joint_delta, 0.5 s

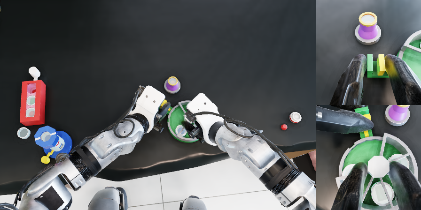R joints -39 -49 52 -4 54 38 2, 311 -67 44, 46 50 -73, 72 -69 -2, 22. L joints -32 20 -46 16 -41 23 14, 354 8 31, 72 -41 -56, -49 -87 0, 19. Camera 91 -8 723, 35 3 -94, 9 -100 0

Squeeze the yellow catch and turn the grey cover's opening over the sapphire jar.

R379534613789294215942478 L453507484578512466385481
